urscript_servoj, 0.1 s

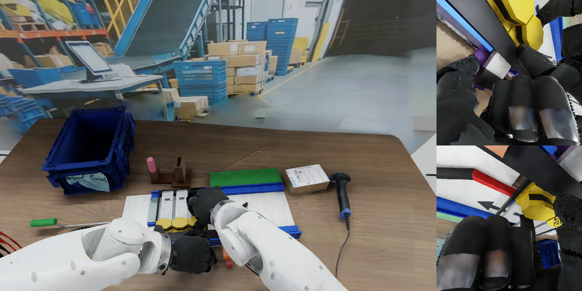R joints -79 -73 44 -93 -73 11 25, 406 43 53, -13 50 -86, -99 -10 9, 35, tips -19 -117 192, -14 -170 192, -19 -128 102, 4 -122 105, 16 -120 95. L joints 58 -42 -13 -102 118 -22 11, 339 40 31, 42 2 -91, 5 -100 0, 41, tips -25 107 195, -25 165 199, -21 118 118, -1 113 120, 10 115 110. Camera 85 -14 684, 70 -1 -71, -2 -100 -1
servoj([-1.3727, -1.2792, 0.7731, -1.6314, -1.2722, 0.1837, 0.4423]) # right
rq_move(158) # right
set_thumb([-0.019, -0.117, 0.192]) # right
set_index([-0.014, -0.170, 0.192]) # right
set_middle([-0.019, -0.128, 0.102]) # right
set_ring([0.004, -0.122, 0.105]) # right
set_little([0.016, -0.120, 0.095]) # right
servoj([1.0080, -0.7291, -0.2196, -1.7802, 2.0555, -0.3829, 0.1877]) # left
rq_move(143) # left
set_thumb([-0.025, 0.107, 0.195]) # left
set_index([-0.025, 0.165, 0.199]) # left
set_middle([-0.021, 0.118, 0.118]) # left
set_ring([-0.001, 0.113, 0.120]) # left
set_little([0.010, 0.115, 0.110]) # left

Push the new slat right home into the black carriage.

servoj([-1.3704, -1.2627, 0.7857, -1.6828, -1.2668, 0.1885, 0.4853]) # right
rq_move(150) # right
set_thumb([-0.019, -0.118, 0.192]) # right
set_index([-0.014, -0.169, 0.192]) # right
servoj([1.0054, -0.7294, -0.2257, -1.7834, 2.0084, -0.4223, 0.1982]) # left
rq_move(137) # left
set_thumb([-0.025, 0.108, 0.195]) # left
